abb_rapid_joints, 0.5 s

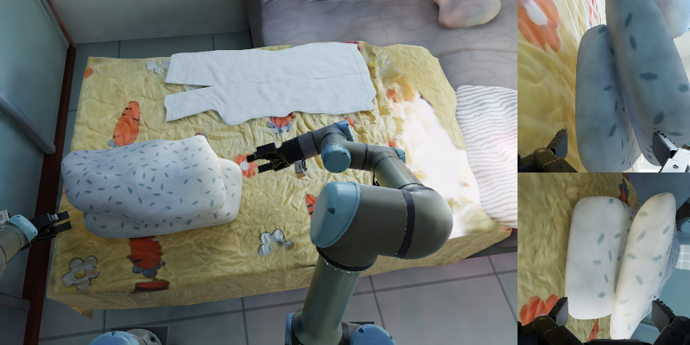R joints 80 -64 106 -102 -31 -36, 547 -32 119, -11 89 -44, -9 43 90, 88. L joints 135 -65 120 -110 -158 228, 379 523 92, 51 -81 -30, 2 -34 94, 88. Camera -4 -6 1125, 46 -4 -89, -3 -100 3
T_ROB_R: MoveAbsJ [79.7,-64.3,106.3,-101.5,-31.0,-36.4], vmax, fine, tool0;
T_ROB_R: g_MoveTo 87.6;
T_ROB_L: MoveAbsJ [135.3,-65.0,120.1,-110.3,-157.6,227.7], vmax, fine, tool0;
T_ROB_L: g_MoveTo 87.6;

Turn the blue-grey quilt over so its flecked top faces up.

T_ROB_R: MoveAbsJ [79.4,-66.0,105.3,-98.8,-31.1,-36.6], vmax, fine, tool0;
T_ROB_L: MoveAbsJ [137.1,-68.1,117.9,-101.9,-156.3,231.1], vmax, fine, tool0;
